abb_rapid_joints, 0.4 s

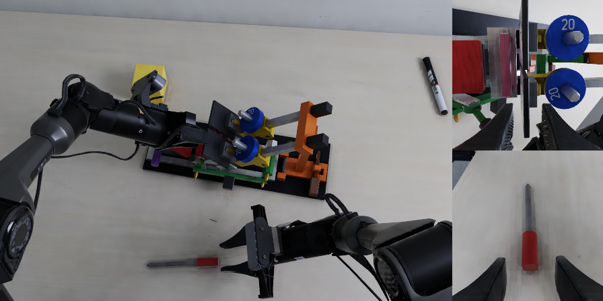R joints 28 115 -38 -83 -56 22, 189 0 40, -15 84 -53, 99 15 -4, 39. L joints -9 109 -70 -64 58 29, 373 79 149, 13 -77 -63, -6 -64 77, 24. Camera -1 -14 951, 40 4 -91, 10 -99 0
T_ROB_R: MoveAbsJ [28.4,115.5,-37.6,-83.0,-55.5,22.1], vmax, fine, tool0;
T_ROB_R: g_MoveTo 38.8;
T_ROB_L: MoveAbsJ [-8.7,108.9,-69.9,-63.6,57.6,28.8], vmax, fine, tool0;
T_ROB_L: g_MoveTo 24.3;

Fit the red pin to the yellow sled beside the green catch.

T_ROB_R: MoveAbsJ [31.7,118.7,-39.4,-79.2,-54.9,20.5], vmax, fine, tool0;
T_ROB_R: g_MoveTo 39.7;
T_ROB_L: g_MoveTo 25.1;
